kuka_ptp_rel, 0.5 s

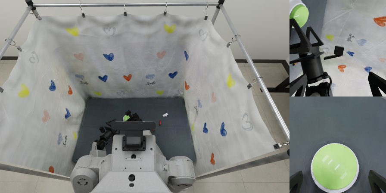R joints 6 -3 28 103 15 -48 21, 487 79 49, 55 48 -68, 66 -75 0, 89. L joints -38 3 7 -131 129 23 -32, 381 157 190, 83 -52 -22, 42 29 86, 89. Camera -87 -35 1385, 52 -2 -86, -1 -100 2

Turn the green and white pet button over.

R: PTP_REL {A1 -0.83, A2 0.80, A3 -0.04, A4 -2.62, A5 -0.04, A6 1.63, A7 -0.45}
R: GRIP(89.7)
L: GRIP(89.7)
